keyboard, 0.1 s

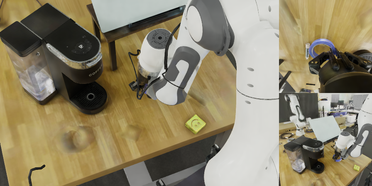R 16 1130 762, -12 98 18, -83 0 -56, 17. Camera 1176, 0 84 55, 100 0 0

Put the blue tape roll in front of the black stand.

> f3 x17
